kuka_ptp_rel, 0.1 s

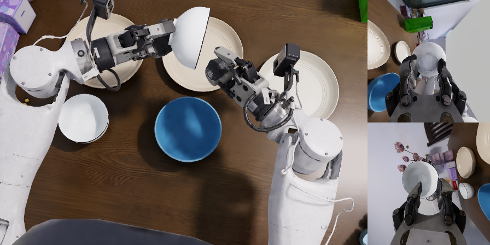R joints -72 -93 93 -90 5 24 52, 528 -44 233, 63 78 -4, -24 15 -96, 36. L joints 61 -81 -83 -81 -5 6 -55, 547 54 269, 51 -86 -6, -7 -11 99, 47. Camera 189 -35 1025, 25 4 -97, 16 -99 0

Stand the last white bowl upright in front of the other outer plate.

R: PTP_REL {A1 -0.19, A2 0.07, A3 0.08, A4 -0.24, A5 0.02, A6 0.06, A7 0.02}
R: GRIP(36.6)
L: PTP_REL {A1 -0.63, A2 -0.91, A3 -0.72, A4 0.93, A5 -0.65, A6 1.06, A7 0.96}
L: GRIP(2.9)
